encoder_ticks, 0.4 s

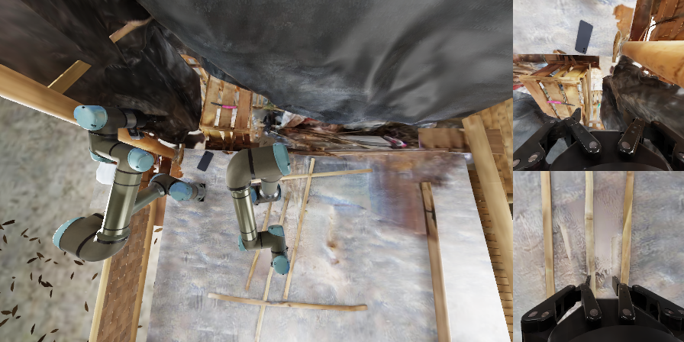R joints -79 -105 138 -123 -90 -156, -284 -404 105, 0 0 -100, 20 98 0, 46. L joints 72 -127 111 -103 -82 -16, 374 271 420, 48 0 -88, -1 100 0, 88. Camera 21 -292 1103, 15 4 -99, 6 -100 -3
1150,850,3618,648,1026,269,46,2866,604,3316,877,1121,1866,88

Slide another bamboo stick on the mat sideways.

1026,771,3700,644,1026,146,46,2866,604,3316,877,1121,1866,88
